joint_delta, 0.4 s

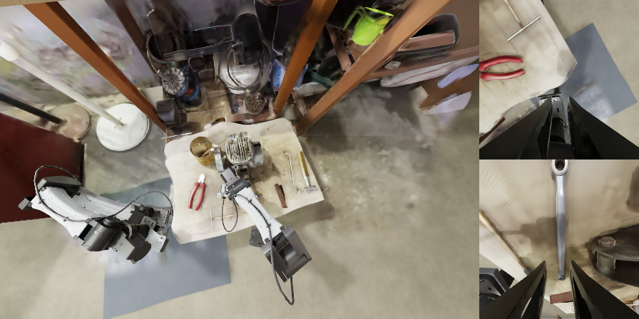R joints 47 94 57 -57 4 -48, 179 -134 50, -1 -10 -100, 100 8 -2, 35. L joints -108 44 44 -75 -2 -8, -38 175 138, -5 -27 -96, -98 17 0, 26. Camera 136 -127 877, 25 5 -97, 20 -98 0

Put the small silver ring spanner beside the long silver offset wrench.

R512495516497500500501 L500500500500500500499
